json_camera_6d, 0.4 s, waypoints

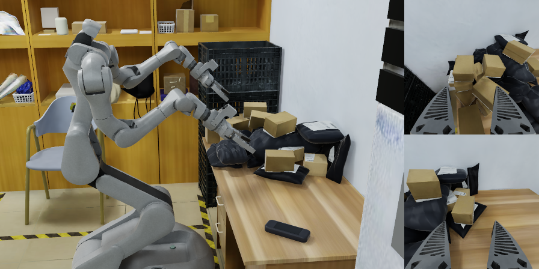R 215 48 1951, 81 54 24, 5 35 -94, 119. L 135 -208 2385, 74 65 17, -8 34 -94, 119. Base. Camera 883, 0 -94 -34
{"right": {"position": [0.215, 0.048, 1.951], "rotation": [0.590, -0.767, -0.252, 0.051, 0.346, -0.937], "gripper": 0.119}, "left": {"position": [0.135, -0.208, 2.385], "rotation": [0.667, -0.680, -0.304, -0.080, 0.340, -0.937], "gripper": 0.119}, "base": [0.000, 0.000, 0.000]}

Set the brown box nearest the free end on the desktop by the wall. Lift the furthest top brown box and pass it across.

{"right": {"position": [0.215, 0.049, 1.951], "rotation": [0.590, -0.767, -0.252, 0.051, 0.346, -0.937], "gripper": 0.119}, "left": {"position": [0.135, -0.208, 2.385], "rotation": [0.667, -0.680, -0.303, -0.079, 0.340, -0.937], "gripper": 0.119}, "base": [0.020, 0.002, 0.003]}
